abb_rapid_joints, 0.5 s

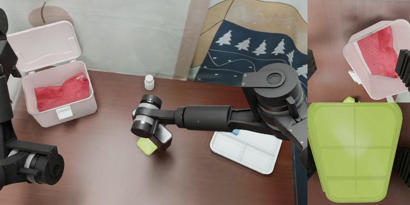R joints -19 112 -30 -53 -92 -62 -60, 454 6 16, 0 0 -100, -64 -77 0, 78. L joints -121 -107 88 -107 23 136 -80, 491 426 233, 2 1 -100, 100 -1 2, 80. Camera 70 -43 1045, 46 5 -89, 11 -99 0
T_ROB_R: MoveAbsJ [-19.4,112.3,-29.8,-52.6,-91.9,-61.9,-60.1], vmax, fine, tool0;
T_ROB_R: g_MoveTo 78.1;
T_ROB_L: MoveAbsJ [-121.2,-107.2,88.3,-107.2,23.4,135.9,-79.6], vmax, fine, tool0;
T_ROB_L: g_MoveTo 80.0;

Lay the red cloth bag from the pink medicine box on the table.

T_ROB_R: MoveAbsJ [-12.9,110.3,-27.3,-59.4,-89.3,-64.3,-57.5], vmax, fine, tool0;
T_ROB_R: g_MoveTo 77.7;
